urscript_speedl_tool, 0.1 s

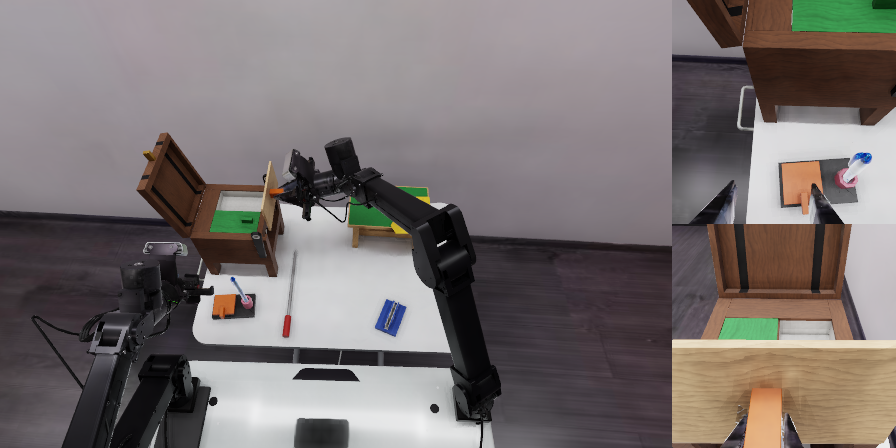R -148 750 606, -94 33 3, 3 0 100, 14. L -338 777 402, 3 67 74, 100 -1 -4, 37. Camera 1007, -2 82 57, 100 2 0

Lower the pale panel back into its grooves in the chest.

speedl(in_tool([-0.050, 0.019, 0.052, -0.09, 0.02, -0.02]), a=5) # right
rq_move(255) # right
speedl(in_tool([0.000, 0.000, 0.000, 0.00, 0.00, 0.00]), a=5) # left
rq_move(150) # left
